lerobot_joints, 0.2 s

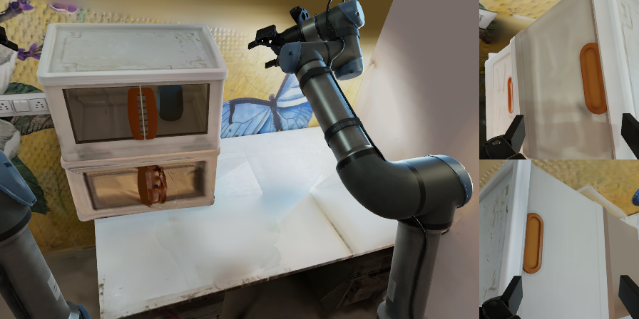R joints -79 -113 -52 -65 127 27, 738 -218 571, 39 69 -61, 12 -70 -71, 88. L joints -54 -105 -51 -111 43 22, 659 461 566, 45 -58 -68, 4 -75 66, 88. Camera -257 15 1043, 73 -17 -66, -12 -99 11
{"right_j1.pos": -79.1, "right_j2.pos": -113.0, "right_j3.pos": -52.1, "right_j4.pos": -64.7, "right_j5.pos": 127.1, "right_j6.pos": 26.7, "right_grip.pos": 100, "left_j1.pos": -53.6, "left_j2.pos": -105.2, "left_j3.pos": -51.3, "left_j4.pos": -111.3, "left_j5.pos": 42.9, "left_j6.pos": 22.0, "left_grip.pos": 100}

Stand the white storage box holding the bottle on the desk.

{"right_j1.pos": -77.2, "right_j2.pos": -122.9, "right_j3.pos": -39.1, "right_j4.pos": -63.0, "right_j5.pos": 130.7, "right_j6.pos": 32.6, "right_grip.pos": 100, "left_j1.pos": -56.2, "left_j2.pos": -112.5, "left_j3.pos": -41.5, "left_j4.pos": -114.1, "left_j5.pos": 39.0, "left_j6.pos": 18.0, "left_grip.pos": 100}
